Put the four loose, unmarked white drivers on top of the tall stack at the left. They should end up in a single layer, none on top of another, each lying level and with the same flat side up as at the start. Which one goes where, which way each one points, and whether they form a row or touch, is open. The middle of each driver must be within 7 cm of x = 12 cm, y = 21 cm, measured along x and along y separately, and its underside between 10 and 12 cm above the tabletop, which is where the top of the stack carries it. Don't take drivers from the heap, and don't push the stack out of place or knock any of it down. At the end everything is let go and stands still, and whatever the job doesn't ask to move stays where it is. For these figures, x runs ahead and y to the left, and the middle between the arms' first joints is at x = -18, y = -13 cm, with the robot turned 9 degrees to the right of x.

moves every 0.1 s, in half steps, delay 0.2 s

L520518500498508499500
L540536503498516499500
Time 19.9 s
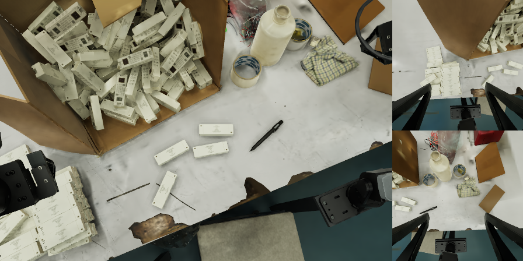C571 R590615337482588544593501536098 L428616268485589543594500534098

L558546502498524499494
L565542501499528502494
L568540500501530503494
L567544502501530503500
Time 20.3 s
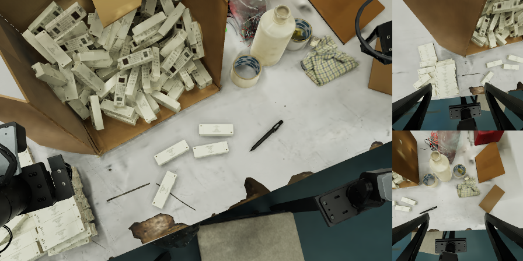C571 R590615337482588544593501536098 L436625269491591541597499525093

L565546501499530502495
L565546501499528502500
L564548500499528502495
L564546500499528502500
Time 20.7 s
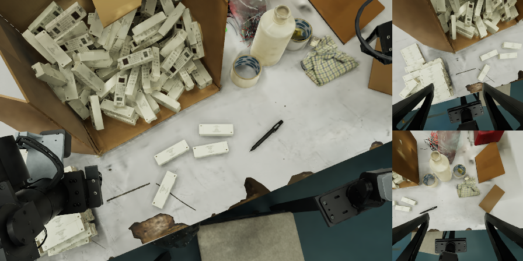C571 R590615337482588544593501536098 L445633269497592540599499510088

L564546500499528502495
L564546500499528502500
L564548500499526502494
L562548499499526502500
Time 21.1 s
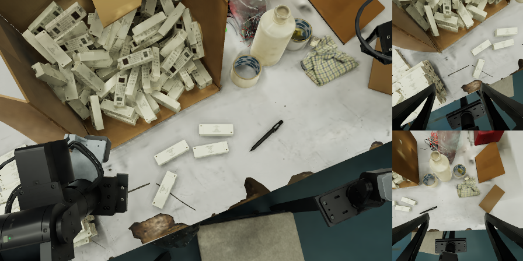C571 R590615337482588544593501536098 L456643269504593537600499493082

L562548499499524502495
L562548499499524502500
L561550501499522502495
L559552500497522501500
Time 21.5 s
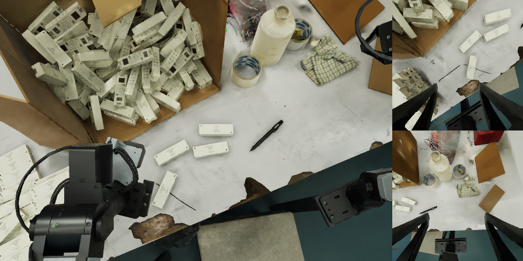C571 R590615337482588544593501536098 L468653269510594533596499473074

L538536499497514501500
L527538499497508501500
L521540503500506500500
L522546499498508499500
